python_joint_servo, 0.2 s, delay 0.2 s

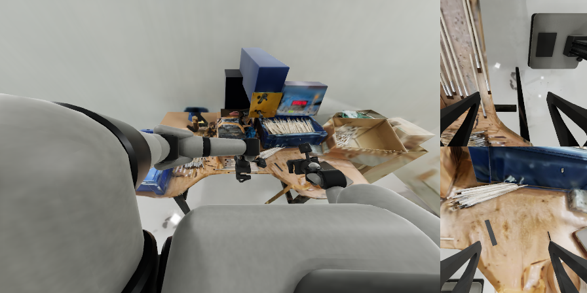R joints 33 31 25 -141 16 54 -9, 455 -351 115, 76 -10 -64, 3 -98 19, 90. L joints -50 10 -80 -94 4 74 -43, 408 -49 85, -1 0 -100, -100 0 1, 89. Torso joints 720. Base. Camera 62 60 643, 70 -1 -72, 0 -100 0
right.servo_j([0.577, 0.545, 0.439, -2.457, 0.273, 0.944, -0.162])
right.gripper.move(0.090)
left.servo_j([-0.869, 0.174, -1.391, -1.637, 0.077, 1.289, -0.756])
left.gripper.move(0.089)
torso.move(0.720)
base.move(0.000, 0.000, 0.000)

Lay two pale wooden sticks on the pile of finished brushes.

right.gripper.move(0.089)
base.move(0.019, -0.008, 0.000)
